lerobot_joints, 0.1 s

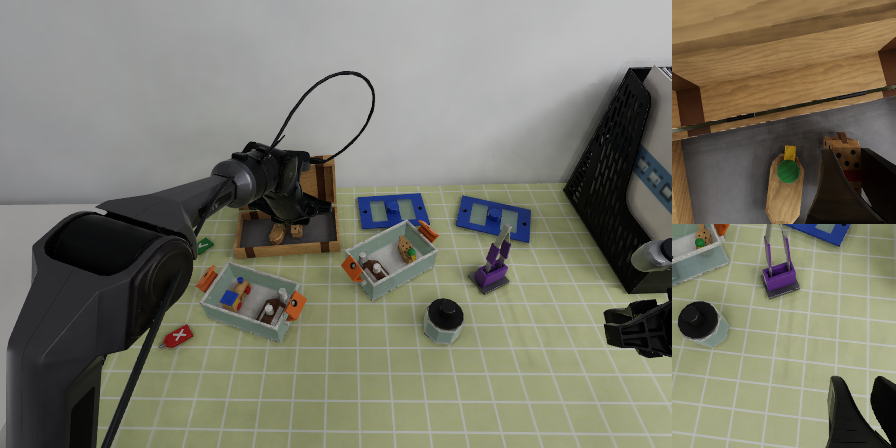R joints 5 50 -32 1 41 -1, 225 -279 164, 57 5 -82, 9 -100 0, 21. L joints -21 130 -100 6 41 -16, 509 132 41, 41 -6 -91, -14 -99 1, 17. Camera 13 42 567, 67 2 -74, 0 -100 -3
{"right_j1.pos": 4.5, "right_j2.pos": 50.1, "right_j3.pos": -32.0, "right_j4.pos": 0.9, "right_j5.pos": 41.0, "right_j6.pos": -1.2, "right_grip.pos": 21, "left_j1.pos": -20.8, "left_j2.pos": 129.9, "left_j3.pos": -99.6, "left_j4.pos": 5.6, "left_j5.pos": 40.9, "left_j6.pos": -15.9, "left_grip.pos": 17}

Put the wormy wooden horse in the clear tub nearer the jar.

{"right_j1.pos": 4.5, "right_j2.pos": 50.1, "right_j3.pos": -32.0, "right_j4.pos": 0.9, "right_j5.pos": 41.0, "right_j6.pos": -1.2, "right_grip.pos": 21, "left_j1.pos": -21.7, "left_j2.pos": 126.4, "left_j3.pos": -103.5, "left_j4.pos": 5.3, "left_j5.pos": 48.6, "left_j6.pos": -16.0, "left_grip.pos": 12}
